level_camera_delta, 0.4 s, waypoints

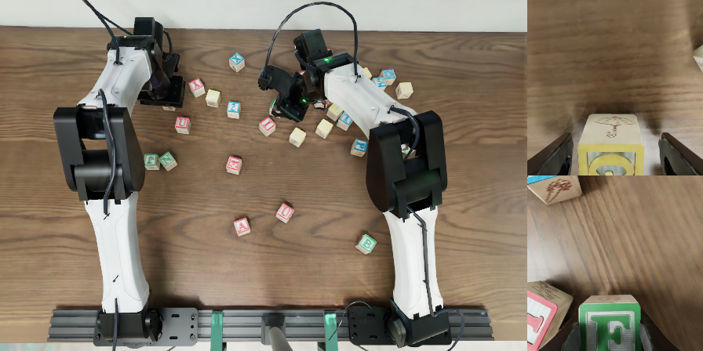R 50 752 437, -45 88 17, 39 3 92, 30. L -224 768 459, 1 99 16, 100 1 -9, 53. Camera 787, 2 95 32, 100 -2 0

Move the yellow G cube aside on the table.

R516435460506520502485 L499508498499500500461
